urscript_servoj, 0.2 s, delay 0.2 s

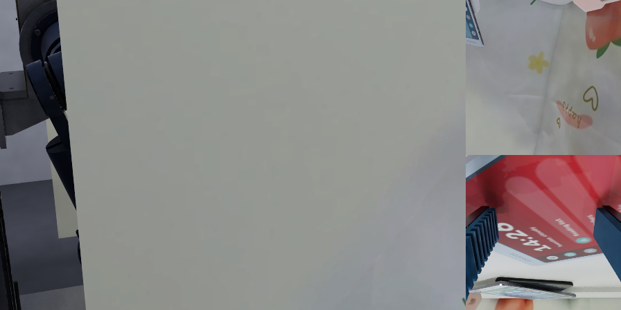R joints 109 -91 27 103 20 -70 -6, 279 -10 26, 19 62 -76, -96 27 -2, 49. L joints -149 -120 41 -36 -20 74 -97, 581 -10 169, 21 -94 -27, 94 27 -20, 92. Camera -90 -1455 742, 28 88 -37, 95 -30 0
servoj([1.8973, -1.5828, 0.4648, 1.7891, 0.3573, -1.2274, -0.1092]) # right
rq_move(118) # right
servoj([-2.6032, -2.1020, 0.7069, -0.6285, -0.3517, 1.2967, -1.6955]) # left
rq_move(0) # left

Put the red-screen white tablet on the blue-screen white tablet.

servoj([1.8664, -1.5582, 0.4600, 1.8342, 0.3376, -1.2411, -0.1039]) # right
rq_move(117) # right
